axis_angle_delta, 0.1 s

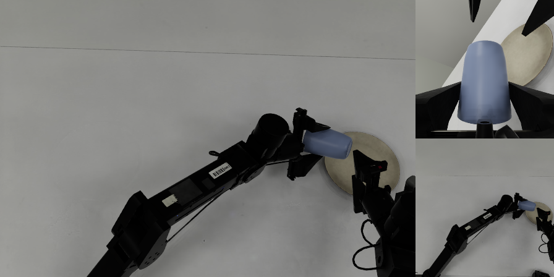R 351 -318 124, 95 19 -26, 21 25 94, 87. L 424 -258 110, 34 -90 -27, -57 3 -82, 67. Camera -34 6 883, 51 1 -86, 3 -100 1

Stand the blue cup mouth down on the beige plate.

right position: 0.4 0.8 0.3; rotation: -0.20 -0.70 0.68 3.1; gripper: 8.7
left position: 0.0 0.0 0.0; gripper: 2.7
